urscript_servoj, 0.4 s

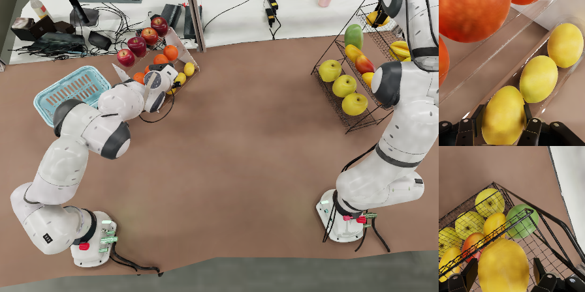R joints -5 24 -15 -72 3 104 -86, 690 -740 392, 12 -11 -99, 92 -37 15, 73. L joints -52 50 25 -100 -6 176 -33, 697 191 43, 54 -4 -84, -1 -100 4, 56. Camera -160 -21 1158, 40 -2 -92, -9 -100 -2
servoj([-0.0832, 0.4216, -0.2676, -1.2568, 0.0581, 1.8110, -1.5035]) # right
rq_move(46) # right
servoj([-0.9003, 0.8778, 0.4285, -1.7480, -0.1062, 3.0640, -0.5702]) # left
rq_move(96) # left

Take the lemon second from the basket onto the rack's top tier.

servoj([-0.0889, 0.4329, -0.2662, -1.2228, 0.0614, 1.7861, -1.5070]) # right
rq_move(47) # right
servoj([-0.9165, 0.8683, 0.4422, -1.7601, -0.1080, 3.0567, -0.5788]) # left
rq_move(212) # left
